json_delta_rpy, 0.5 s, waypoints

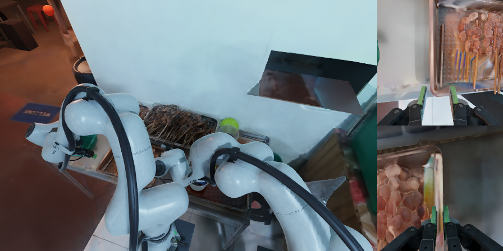R 354 411 39, 48 25 -84, 2 -96 -28, 12. L 240 779 138, 30 -25 -92, 1 -96 26, 40. Camera -154 82 1055, 63 19 -75, 29 -96 0

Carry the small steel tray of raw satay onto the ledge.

{"right": {"position": {"x": -1.6, "y": -21.2, "z": 0.2}, "rotation": {"roll": 0.6, "pitch": 0.6, "yaw": -0.5}, "grip": 0.00}, "left": {"position": {"x": 0.6, "y": 0.4, "z": -1.5}, "rotation": {"roll": 0.0, "pitch": -0.2, "yaw": 0.0}, "grip": 0.45}}
